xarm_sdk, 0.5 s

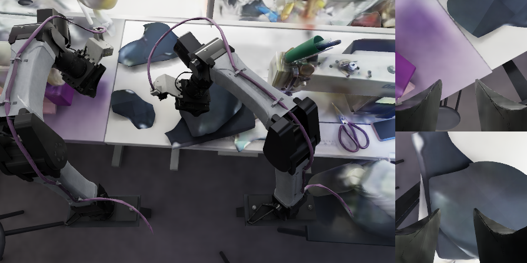R 294 -5 125, -13 38 -92, 99 14 -8, 41. L 348 320 150, 18 -17 -97, -65 -76 1, 41. Camera -26 -10 818, 33 -1 -94, -1 -100 0
right.set_servo_cartesian([293.6, -4.6, 125.0, -174.8, -23.0, 95.9])
right.set_gripper_position(405)
left.set_servo_cartesian([348.2, 319.8, 149.9, 179.2, -14.1, -40.0])
left.set_gripper_position(400)

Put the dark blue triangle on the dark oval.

right.set_servo_cartesian([298.7, -3.6, 144.8, -178.3, -24.3, 98.0])
right.set_gripper_position(409)
left.set_servo_cartesian([348.1, 319.5, 150.0, 179.2, -14.1, -40.0])
left.set_gripper_position(411)
